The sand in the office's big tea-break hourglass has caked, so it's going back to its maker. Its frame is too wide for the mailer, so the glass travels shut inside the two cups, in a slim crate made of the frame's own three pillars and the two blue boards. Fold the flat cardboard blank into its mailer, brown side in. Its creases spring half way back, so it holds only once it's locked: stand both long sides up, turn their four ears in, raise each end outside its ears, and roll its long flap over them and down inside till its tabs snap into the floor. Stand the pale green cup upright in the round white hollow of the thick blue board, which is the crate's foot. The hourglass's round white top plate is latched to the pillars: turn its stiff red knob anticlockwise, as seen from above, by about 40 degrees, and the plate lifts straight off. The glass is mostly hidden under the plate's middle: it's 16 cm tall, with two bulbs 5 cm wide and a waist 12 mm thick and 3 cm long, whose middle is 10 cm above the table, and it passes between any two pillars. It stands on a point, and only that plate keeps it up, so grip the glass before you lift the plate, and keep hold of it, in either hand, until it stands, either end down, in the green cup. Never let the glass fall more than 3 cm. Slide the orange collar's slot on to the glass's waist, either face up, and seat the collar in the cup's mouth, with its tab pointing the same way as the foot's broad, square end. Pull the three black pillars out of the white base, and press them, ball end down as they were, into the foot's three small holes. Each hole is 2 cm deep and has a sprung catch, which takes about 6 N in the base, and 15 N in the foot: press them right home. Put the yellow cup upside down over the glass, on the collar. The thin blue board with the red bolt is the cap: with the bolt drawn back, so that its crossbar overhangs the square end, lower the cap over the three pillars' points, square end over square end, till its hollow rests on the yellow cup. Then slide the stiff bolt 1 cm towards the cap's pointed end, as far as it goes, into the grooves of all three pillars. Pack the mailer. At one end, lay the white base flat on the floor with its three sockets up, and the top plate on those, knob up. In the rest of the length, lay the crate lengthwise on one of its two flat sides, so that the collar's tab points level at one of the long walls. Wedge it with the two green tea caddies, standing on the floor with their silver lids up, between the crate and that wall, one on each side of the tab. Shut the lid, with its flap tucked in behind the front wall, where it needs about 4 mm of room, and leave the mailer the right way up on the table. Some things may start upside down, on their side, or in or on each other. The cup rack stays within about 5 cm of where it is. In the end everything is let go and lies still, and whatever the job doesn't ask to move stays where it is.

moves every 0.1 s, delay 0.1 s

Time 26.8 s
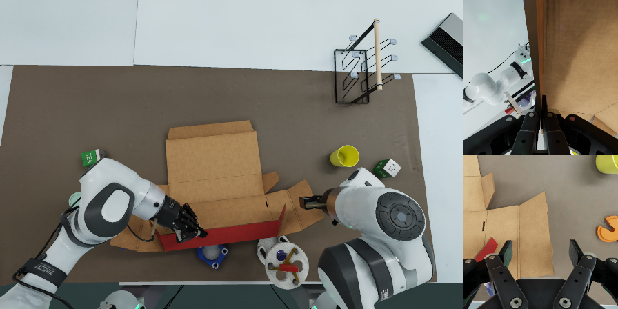C583 R569680237504600504600496506074e603582124 L486682213568548445492579560004e407587154

R497486492499498504500 L499493580476497492497
R498486493499498504500 L498499581476497492497
R500489495500499503500 L498503582476497492497
R500493497 L498505569484497493497
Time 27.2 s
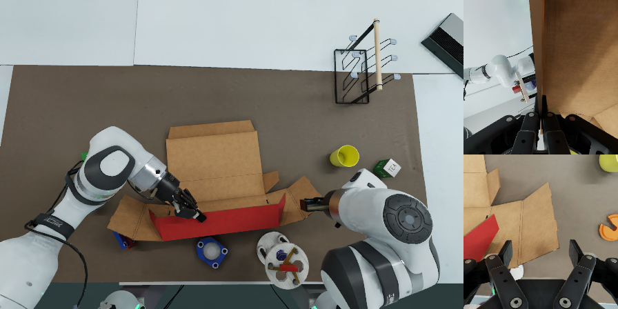C583 R569677235500600503600499508074e604582122 L485678225569529434493594534004e406595174

R499498499 L499507566486497493497
R499502500 L499507562488496493497
R499504500 L498505560489495493497
R499504501 L499504554493494493497
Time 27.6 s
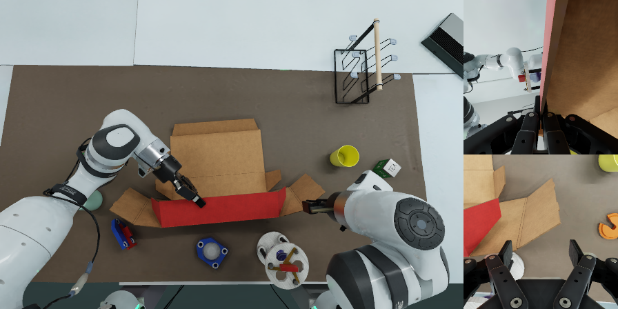C583 R569676234500600504600500508074e604583120 L485680234568516428494598517004e405606188

R498503501 L499505552494494493497
R498502502 L500505550495493492497
R498501502 L500505550495492493497
R498501502 L500506549495492492497
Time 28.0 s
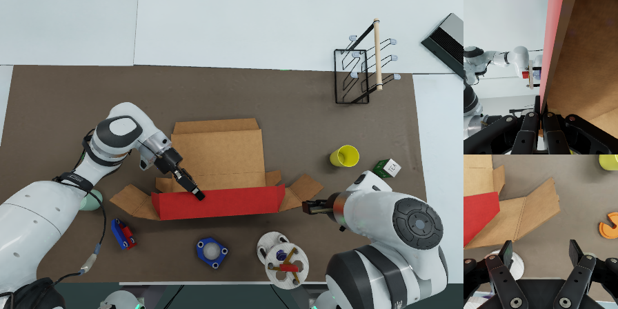C583 R569676234500600503600500508074e604583120 L484680238567510426494600508004e404612194

R499501503 L500507548496491492497
R499501503 L500507548496491493497
R499501503 L500507547496491493497
R499501503 L500507546498491493497
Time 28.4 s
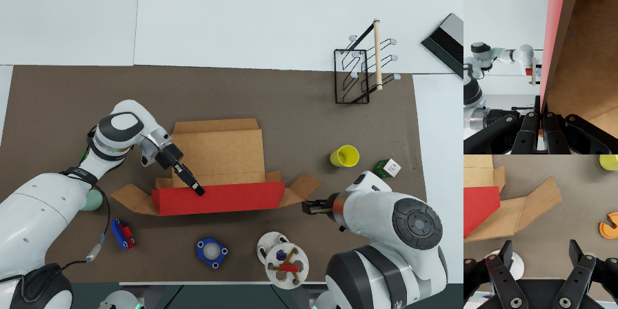C583 R569676234500600503600500508074e604583120 L484681241567504426494600500004e404617198

R499501503 L500506543500491493497
R499500503 L500505540501491493497
R499500502 L500504538502491493497
L500504537503490493497
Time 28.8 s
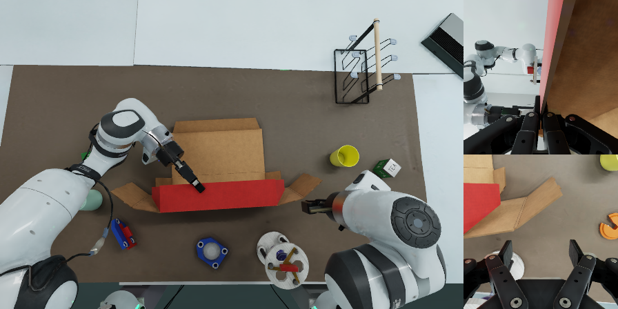C583 R569677234500600503600500508074e604582121 L484681243566502425494600498004e404620200

L500504536503490493497
L500505532503492494497
L500505524503494495497
L501504515503497496497
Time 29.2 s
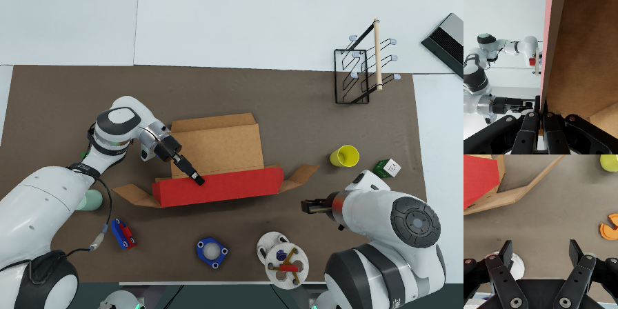C583 R569677235499600504600500508074e604582121 L483682250572500431498600497004e403623202

L502503506503499498497
L503503501
L503502498
L503502497
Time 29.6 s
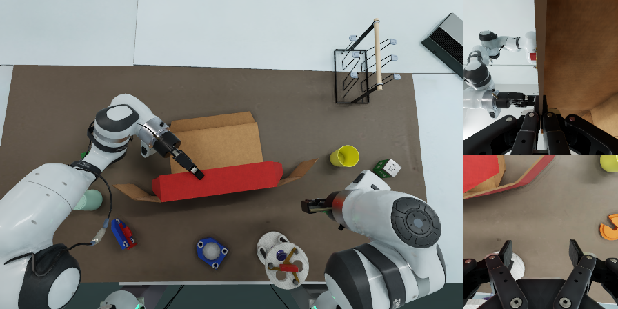C583 R568677235499600504600500508074e604582121 L484682253573499432501600499004e402625203

L502502497
L501502496
L500502496
L500501496
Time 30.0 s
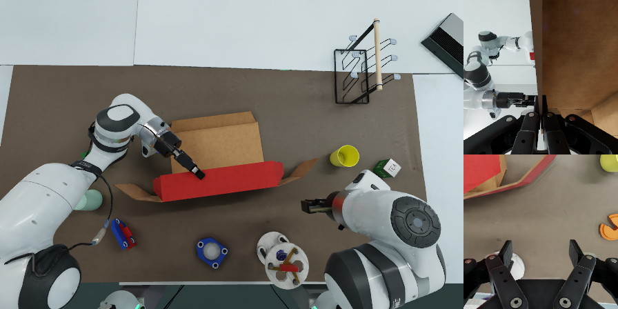C583 R568677235499600504600500508074e604582121 L484682253573499431501600500004e402625203

L500501496
L499501497
L499501497
L498501497
L498501497
R500502515500497500500 L498501497
R499504530500495501500 L498501497
R499504530500495501500 L498501497
R500517524500495501500 L498501497
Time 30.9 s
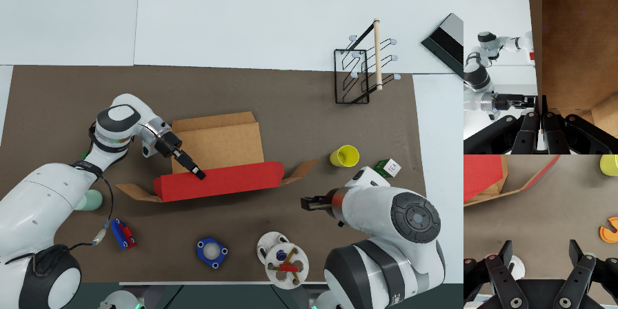C583 R568676239499600504600501509074e603582125 L484682253573499431501600500004e402625203

R501528515500496500500 L498501497
R501535507500496500500 L498501498
R502538502500496500500 L498501499
R502534499501496500500 L498501500
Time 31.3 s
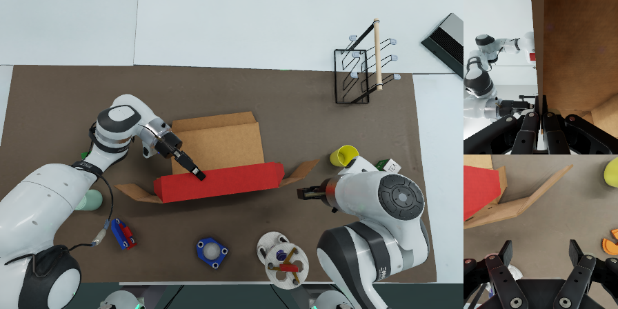C583 R568685243499600503600501510074e602582132 L485682252573499431500600500004e403625203

R503529498501497500500 L498501500
R499517511501502501500 L498501500
R495507525501507501500 L498501501
R488501535501514501500 L498501501
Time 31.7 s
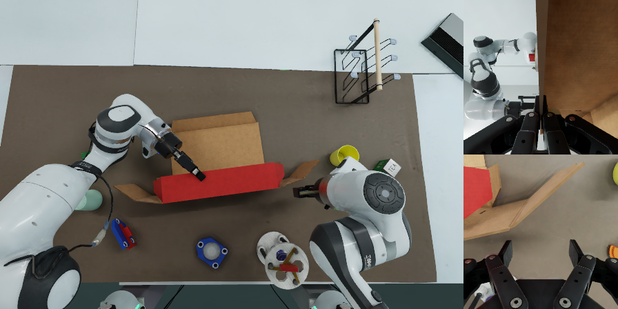C583 R567692245499600503600501508074e600583137 L484682252572500431500600500004e403624202

R482499541501518501500
R474500538500520501500
R466501532499521501500
R466501532499522501500
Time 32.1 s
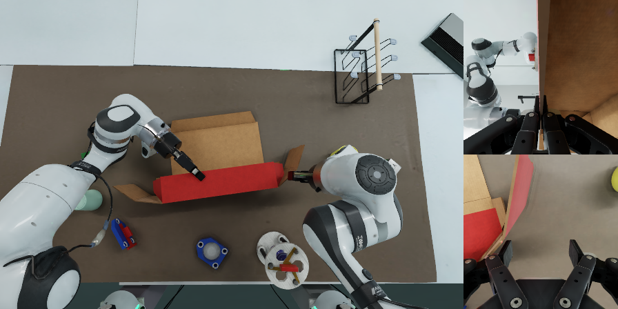C583 R562692255498600504599503487074e598584146 L484682252573501431499600500004e403624202

R470499534499522501500
R474498540499522500500 L502501499
R476498544499522500500 L502501499
R482498534499515500500 L502501499
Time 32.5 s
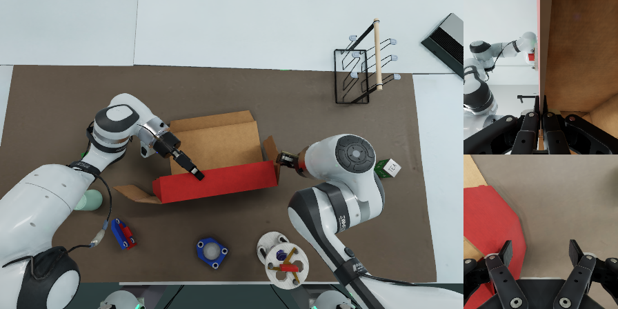C583 R554691265497600504593504463074e594587155 L484682252573501431499600501004e402624202

R475499522499511499500 L502501499
R470499510499508499500 L502501499
R474497503499505499500 L502501499
R476496495 L502501500
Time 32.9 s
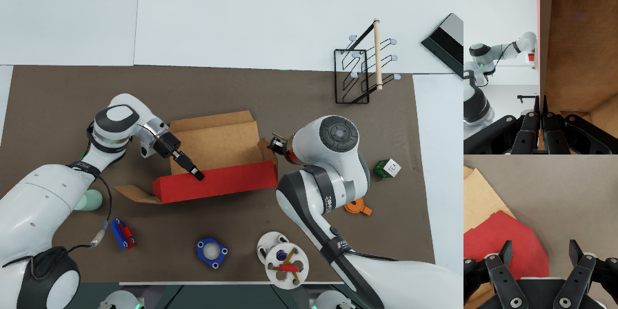C583 R545692271497600503588504452074e591590162 L484682252573501431499600500004e402624202

R480496491 L502501500
R483496489 L502501500
R485497490 L502501500
R488497490 L502501500
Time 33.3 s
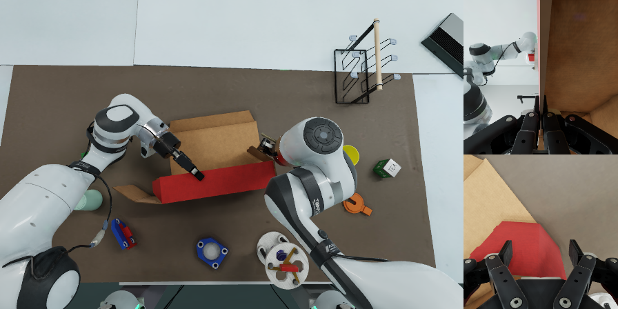C583 R539692269496600503587505451074e589591163 L484682252573501431499600500004e402624202

R491497491 L502501500
R493497491 L502501500
R495497492 L502501500
R495497491 L502501500
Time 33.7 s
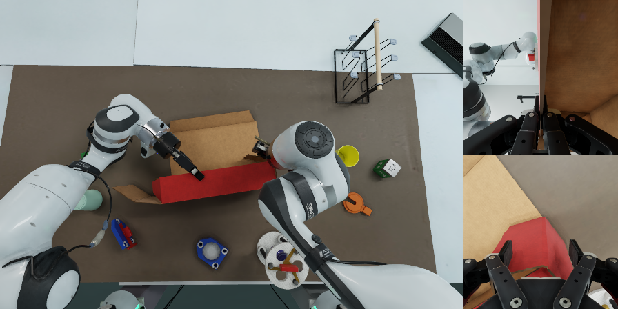C583 R535692267496600503587505451074e589591162 L484682252573501431499600500004e403624202

R496497491 L502501501
R497497492 L502501501
R500497493 L502501501
R502497494 L502501501
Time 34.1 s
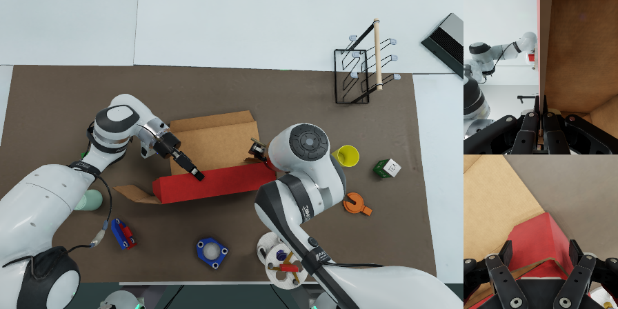C583 R533692266496600503587505451074e588591162 L484682252573501431499600500004e403624202

R504497495 L502501501
R504497495 L502501501
R504497495 L502501501
R504497496 L502501501
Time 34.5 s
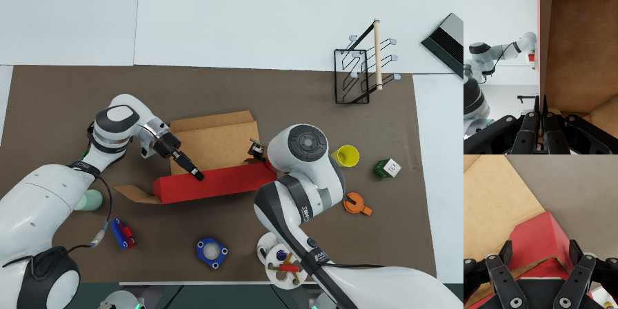C583 R533692266497600503588504452074e588591162 L484682252573501431499600500004e403624202

R504497496 L502501501
R504497497 L502501501
R504497498 L502501501
R504498499 L502501501
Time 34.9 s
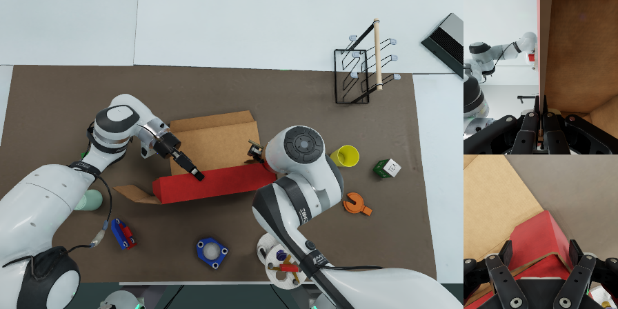C583 R533691265498600503588503452074e588591162 L484682252572501431499600500004e403624202

R504499499 L502501501
R502500499 L502501501
L502501501
L502501501
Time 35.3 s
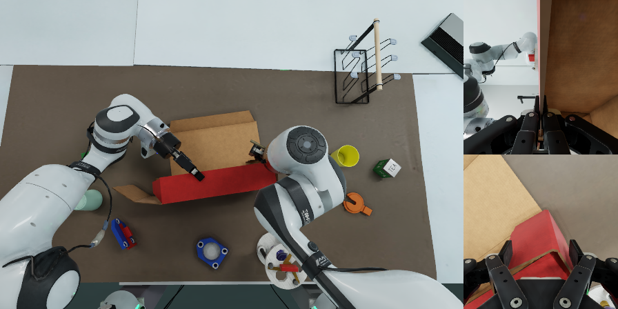C583 R534691265498600503588503452074e589591161 L484682252572501431499600500004e403624202

L502501501
L502501501
L502501501
R501496499501500504500 L502501502505500494497
R502491498502500508500 L502501502509500490497
R504489496503499513500 L507497497516500495497
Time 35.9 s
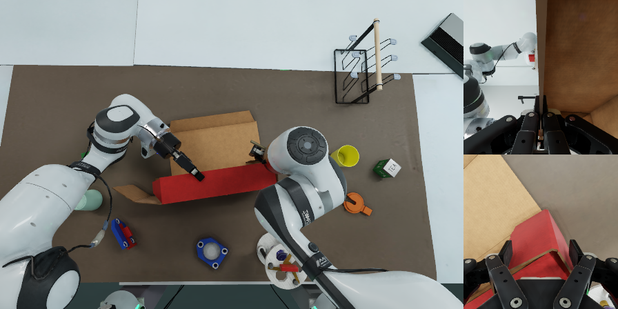C583 R535690265498600504587504452074e589590160 L484682251572500431502600503004e403623202

R504488494503498517500 L511494492521499501497
R505490493503496518500 L513496490526499506497
R505493493503495518500 L514498488531499508497
R504497494503494518500 L513504489533498509497
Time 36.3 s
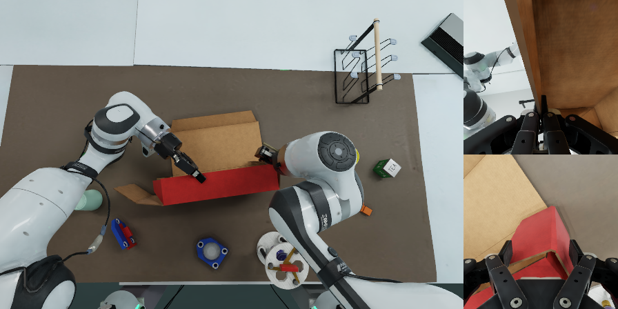C583 R537688263482598506587518454074e593587155 L486679249571514431503598522004e404616197

R503500495503493517500 L511510490533498508497
R502504497504493517500 L509517492532497507497
R502506499504492516500 L506523495532497506497
R501509502505491515500 L504529499533497506496
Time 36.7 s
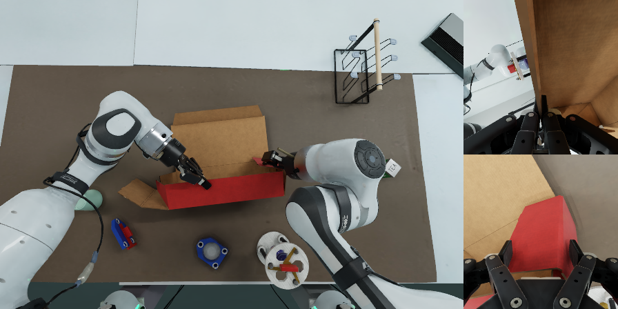C583 R538689261467594506586533461074e595586151 L490678244569536438499587549005e407604185

R501511504505491515500 L502534502534497506496
R500513507505490514500 L500540505534497506495
R500515509504489513500 L499536504531498505500
R499517514505488512500 L500525500527498503500
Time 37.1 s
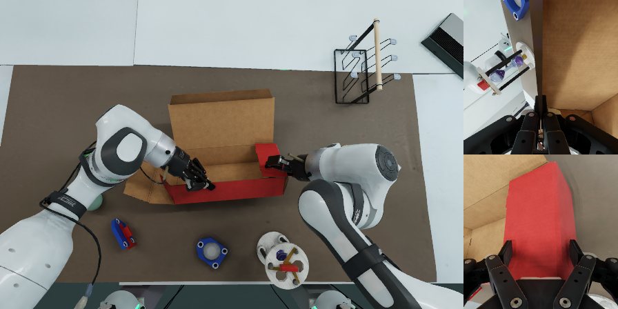C583 R540693260455589505585545472074e596586152 L492690246567559455495564577004e409596175

R498520519504488511500 L501517498526499503500
R497523523504487510500 L502513497526499502497
R496524527504486510500 L503512497526499502497
R494522531504486509500 L504511498524498500497
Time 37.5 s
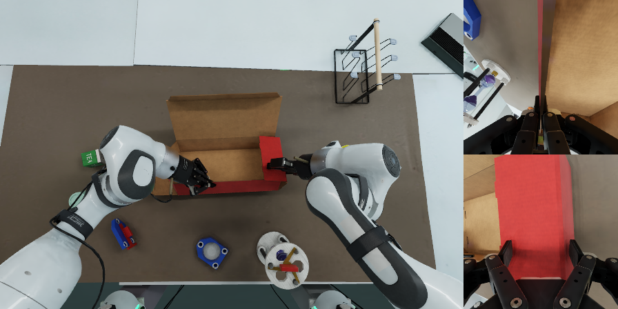C583 R542699261448586503584551485074e596588157 L491701248563573474496537593004e411593169

R493520533503488509500 L506509499520497499497
R492516532503490508500 L506505499515496497497
R492513530502491507500 L506501500511496497497
R492510527502493506500 L507497501509495496497
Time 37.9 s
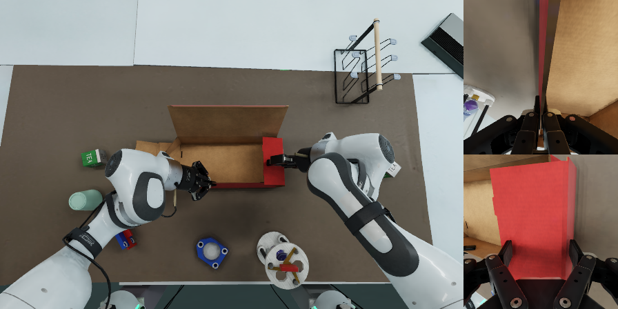C583 R542705266445584499584555496074e596591164 L491709248561578490498515599004e412591165

R492508524502494505500 L508494502506495496497
R493507522502495505500 L508493502505495496497
R494507521502495505500 L507496501504495496497
R494507520501495504500 L507498501504495496497
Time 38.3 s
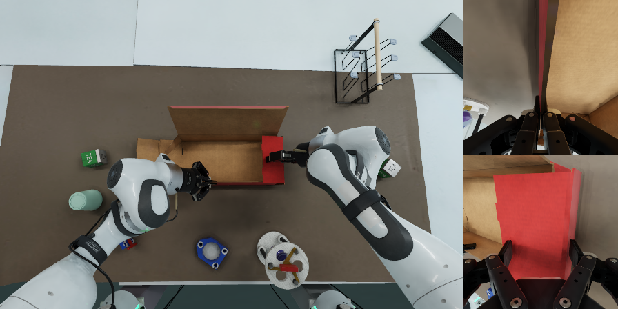C583 R542706269444583498583556501074e596593168 L491710250561579497498505600004e413591164

R494508520501495504500 L507501501504495496497
R494508519501496504500 L506502501502495496497
R495507516501497504500 L506502499500495496497
R495506514500497503500 L506502499498495497497
